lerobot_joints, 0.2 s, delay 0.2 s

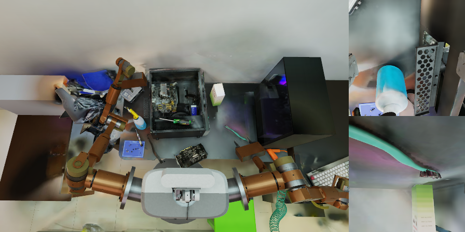R joints 78 -46 -137 -119 144 -44 86, 259 -408 50, 76 23 -61, -30 96 0, 76. L joints 31 93 -82 -78 -34 128 -47, 541 274 228, -7 -14 -99, 7 -99 14, 64. Camera -2 42 1373, 31 0 -95, 1 -100 0
{"right_j1.pos": 78.1, "right_j2.pos": -46.4, "right_j3.pos": -137.0, "right_j4.pos": -118.9, "right_j5.pos": 144.1, "right_j6.pos": -43.6, "right_j7.pos": 85.7, "right_grip.pos": 91, "left_j1.pos": 30.9, "left_j2.pos": 93.3, "left_j3.pos": -81.7, "left_j4.pos": -78.5, "left_j5.pos": -34.3, "left_j6.pos": 128.3, "left_j7.pos": -46.9, "left_grip.pos": 76}

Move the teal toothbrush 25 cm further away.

{"right_j1.pos": 78.0, "right_j2.pos": -46.0, "right_j3.pos": -137.0, "right_j4.pos": -118.9, "right_j5.pos": 144.1, "right_j6.pos": -43.4, "right_j7.pos": 86.0, "right_grip.pos": 86, "left_j1.pos": 30.9, "left_j2.pos": 93.3, "left_j3.pos": -81.7, "left_j4.pos": -78.5, "left_j5.pos": -34.3, "left_j6.pos": 128.3, "left_j7.pos": -46.9, "left_grip.pos": 77}
